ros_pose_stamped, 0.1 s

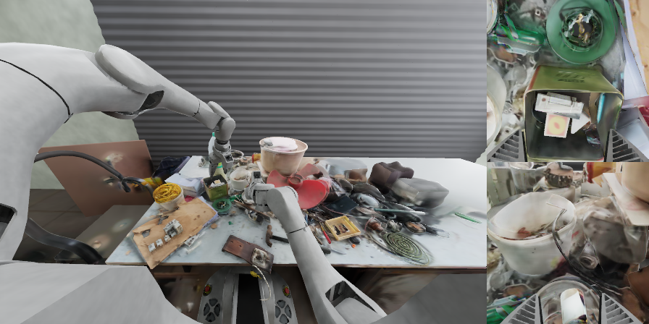R 388 -19 99, 81 7 -58, 8 -100 0, 53. L 432 177 175, 30 20 -93, -57 82 -1, 77. Base. Camera -235 25 598, 89 1 -46, 2 -100 1
right_pose: {position: {x: 0.3878, y: -0.0195, z: 0.0994}, orientation: {x: -0.887, y: -0.037, z: -0.460, w: 0.020}}
right_gripper: {position: 0.0535}
left_pose: {position: {x: 0.4324, y: 0.1771, z: 0.1746}, orientation: {x: -0.295, y: 0.938, z: 0.052, w: 0.175}}
left_gripper: {position: 0.0769}
base: {forward: 0.0000, left: 0.0000, turn_left: 0.000}

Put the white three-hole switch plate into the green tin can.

right_pose: {position: {x: 0.3728, y: -0.0213, z: 0.1171}, orientation: {x: -0.886, y: -0.039, z: -0.461, w: 0.019}}
right_gripper: {position: 0.0549}
left_pose: {position: {x: 0.4322, y: 0.1769, z: 0.1744}, orientation: {x: -0.294, y: 0.938, z: 0.052, w: 0.175}}
left_gripper: {position: 0.0767}
